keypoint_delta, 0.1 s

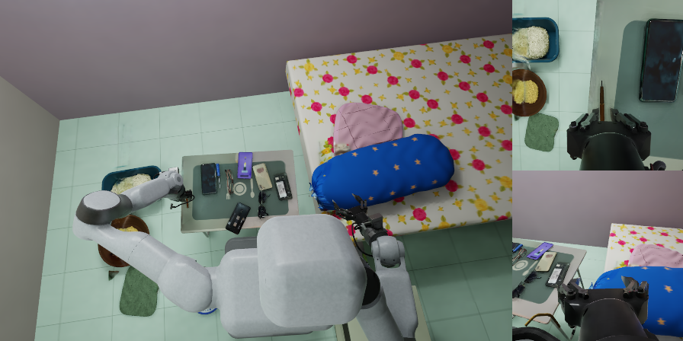R 348 1136 282, -26 60 76, 94 -1 33, 88. L -361 1340 323, 0 100 0, 99 0 17, 22. Camera 1352, -1 94 34, 100 2 0

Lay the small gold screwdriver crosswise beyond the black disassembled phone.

L500500500505500501496500499
